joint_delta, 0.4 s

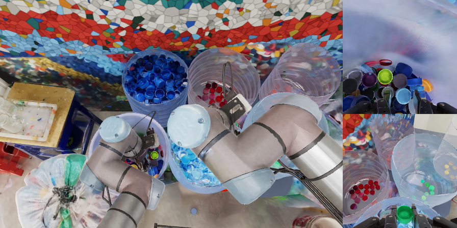R joints 115 -84 83 -84 -125 -81, 472 -183 391, 18 -54 -82, -95 -32 0, 24. L joints 52 -74 105 -121 -103 -130, 480 97 132, -14 -16 -98, -99 -2 15, 39. Camera 299 41 1005, 37 -9 -92, -23 -97 0

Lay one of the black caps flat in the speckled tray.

R498497503498500497476 L502505506491498489501
